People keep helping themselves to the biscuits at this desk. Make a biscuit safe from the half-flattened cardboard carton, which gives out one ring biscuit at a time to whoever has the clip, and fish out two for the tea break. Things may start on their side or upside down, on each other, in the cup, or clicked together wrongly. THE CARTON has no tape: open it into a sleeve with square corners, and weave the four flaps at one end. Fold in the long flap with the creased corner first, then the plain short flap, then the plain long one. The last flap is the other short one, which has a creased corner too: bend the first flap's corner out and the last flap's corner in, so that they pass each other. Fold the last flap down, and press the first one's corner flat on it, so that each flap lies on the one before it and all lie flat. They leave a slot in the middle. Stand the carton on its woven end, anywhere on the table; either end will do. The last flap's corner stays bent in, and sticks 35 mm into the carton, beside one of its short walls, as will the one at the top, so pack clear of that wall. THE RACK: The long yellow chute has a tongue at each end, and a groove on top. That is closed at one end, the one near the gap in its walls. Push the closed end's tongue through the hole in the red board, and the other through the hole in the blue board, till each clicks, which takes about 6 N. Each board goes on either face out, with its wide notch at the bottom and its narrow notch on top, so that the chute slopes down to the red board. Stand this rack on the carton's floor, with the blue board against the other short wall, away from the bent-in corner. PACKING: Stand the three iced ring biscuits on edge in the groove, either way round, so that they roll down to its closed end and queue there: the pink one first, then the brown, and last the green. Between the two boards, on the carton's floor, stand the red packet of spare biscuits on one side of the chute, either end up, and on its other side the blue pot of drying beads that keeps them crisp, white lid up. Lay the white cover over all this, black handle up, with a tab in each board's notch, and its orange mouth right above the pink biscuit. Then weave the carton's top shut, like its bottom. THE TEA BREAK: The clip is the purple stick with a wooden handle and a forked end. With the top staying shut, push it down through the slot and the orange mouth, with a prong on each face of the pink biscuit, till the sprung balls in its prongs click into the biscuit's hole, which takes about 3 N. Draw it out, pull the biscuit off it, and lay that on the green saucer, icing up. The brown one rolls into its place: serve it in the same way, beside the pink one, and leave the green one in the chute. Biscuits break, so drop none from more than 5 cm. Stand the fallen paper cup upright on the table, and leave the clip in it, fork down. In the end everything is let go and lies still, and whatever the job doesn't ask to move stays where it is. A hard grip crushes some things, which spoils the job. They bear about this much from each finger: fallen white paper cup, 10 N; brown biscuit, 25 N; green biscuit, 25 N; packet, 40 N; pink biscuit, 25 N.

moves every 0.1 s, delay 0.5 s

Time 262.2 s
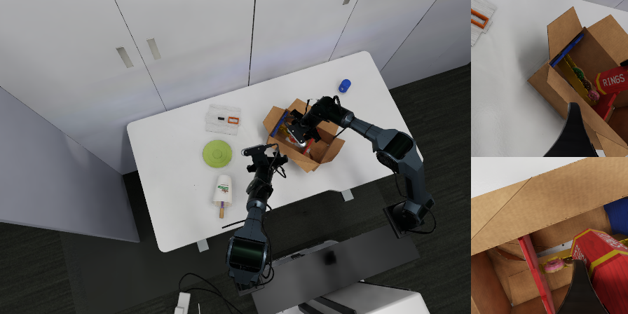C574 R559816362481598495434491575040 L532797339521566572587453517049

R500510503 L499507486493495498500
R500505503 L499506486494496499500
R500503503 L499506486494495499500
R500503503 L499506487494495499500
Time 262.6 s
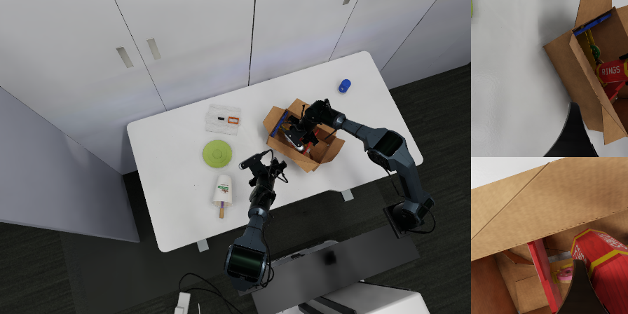C574 R561828361489599490432499574040 L531802329517576563575449541049

R500503502 L499506488494496499500
R501503502 L498506489494497500500
R501502501 L499506488494497500500
L499505490495498500500
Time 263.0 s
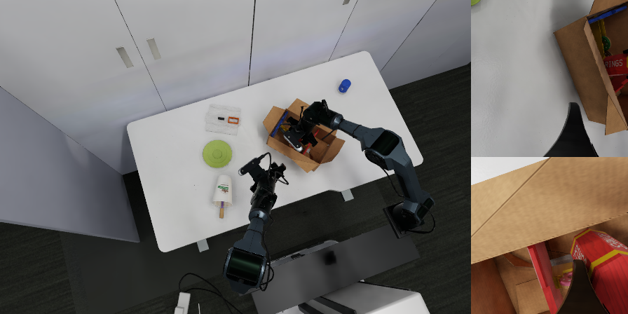C574 R561830361489599490432500573040 L531803325516578560571449548049

L499504493497499500500
L499503495
L498503497
L499502498
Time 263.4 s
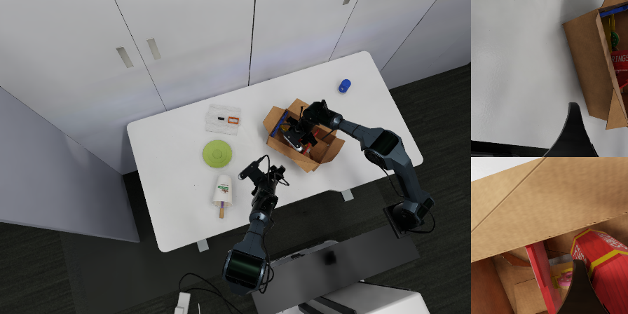C574 R561831361489599490431500573040 L531804322515581557567449554049

L499502498
L499502498
L499502498
hold
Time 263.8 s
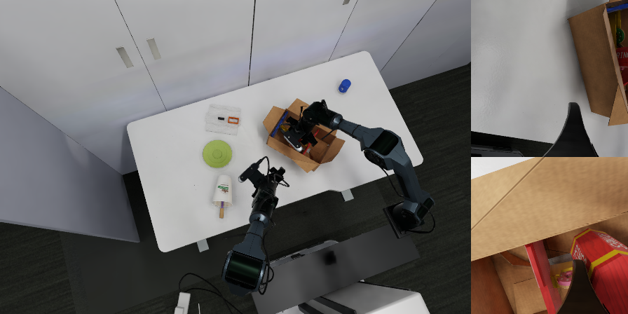C574 R561831362490599490431500572040 L531804320515582555566450556049

hold
hold
hold
R498512502501501500500
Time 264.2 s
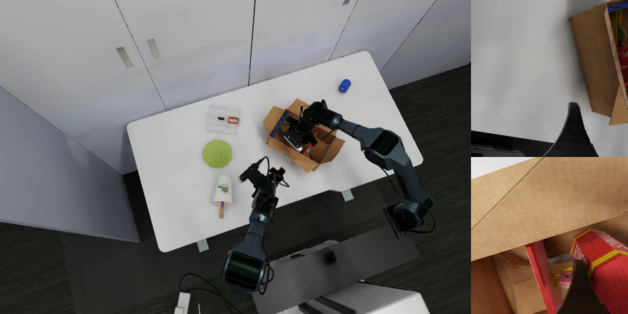C574 R561831362490599490431500572040 L531805320515582555566450556049

R497525503501502499500
R497532503
R498531501
R497524500
R497519500
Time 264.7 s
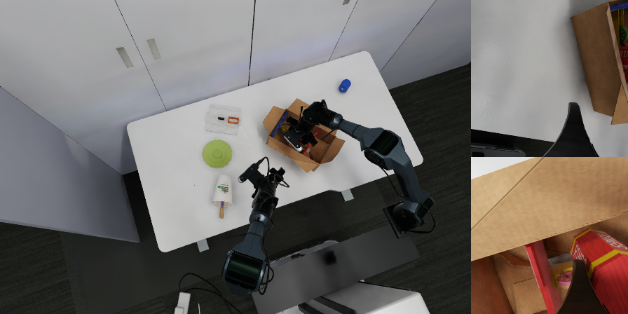C574 R561831362489599490431500572040 L531805320515583554566451557049

R498515499
R498512498
R498510498
R499508497
